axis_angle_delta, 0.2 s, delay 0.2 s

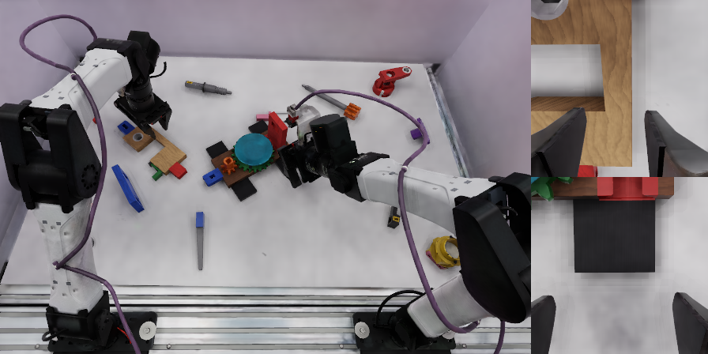R 366 -100 50, 59 39 -71, 56 -83 0, 64. L 465 263 58, 16 20 -97, 77 -64 0, 34. Camera -2 3 704, 46 -3 -89, 0 -100 3

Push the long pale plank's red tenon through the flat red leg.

right position: 0.0 0.0 -0.2; rotation: -0.15 0.91 0.40 0.3; gripper: 6.5
left position: -0.1 0.0 0.1; rotation: -0.85 -0.34 -0.40 0.2; gripper: 3.3
